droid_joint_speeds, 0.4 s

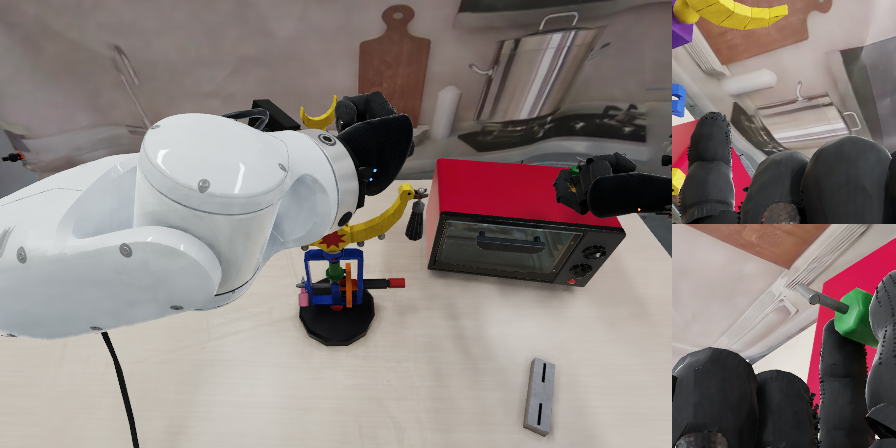R joints -47 -29 55 -60 -141 13 -75, 577 -398 290, 85 -9 -52, -10 -99 1, 12, tips 2 -143 189, 5 -166 184, -4 -127 90, 6 -125 86, 10 -127 69. L joints 16 -55 -22 -129 87 -40 -48, 452 -8 446, 80 40 -45, 45 -89 3, 36, tips -31 135 191, -24 176 184, -11 134 94, -1 132 80, 10 126 67. Camera 95 -10 697, 69 2 -72, 0 -100 -3

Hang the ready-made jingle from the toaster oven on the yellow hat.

[0.08, 0.05, -0.16, 0.01, 0.09, 0.04, 0.03, 1.00, 0.000, 0.000, 0.000, 0.000, 0.000, 0.000, 0.000, 0.000, 0.000, 0.000, 0.000, 0.000, 0.000, 0.000, 0.000, 0.02, 0.05, 0.00, 0.15, 0.04, 0.05, 0.15, 0.58, 0.000, 0.000, 0.000, 0.000, 0.000, 0.000, 0.000, 0.000, 0.000, 0.000, 0.000, 0.000, 0.000, 0.000, 0.000]
